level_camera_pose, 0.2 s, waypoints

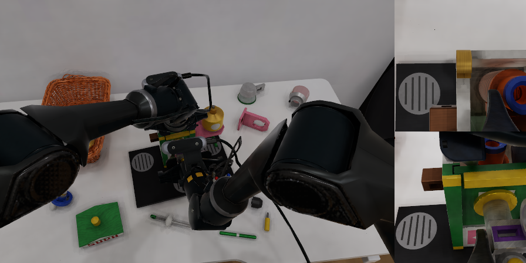R -28 571 360, -22 51 83, 96 -1 26, 47. L -57 551 437, -12 88 46, 97 0 25, 35. Camera 695, 0 80 60, 100 0 0
R493643340478551583596499526047 L486638359488588546597500525035

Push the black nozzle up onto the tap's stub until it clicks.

R493641338478550584597500526046 L486634359488587548597500525035
